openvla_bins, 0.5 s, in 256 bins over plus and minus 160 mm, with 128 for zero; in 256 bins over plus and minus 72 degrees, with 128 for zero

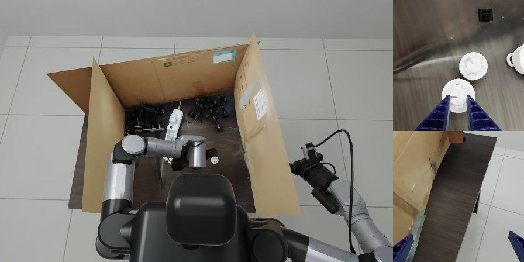R 411 94 1101, -30 -50 81, 94 -32 15, 103. L -116 140 1248, -48 19 86, 24 -91 33, 21. Camera 1305, -1 -34 -94

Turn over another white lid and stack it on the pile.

128 128 128 128 128 128 255 108 117 146 128 124 118 22
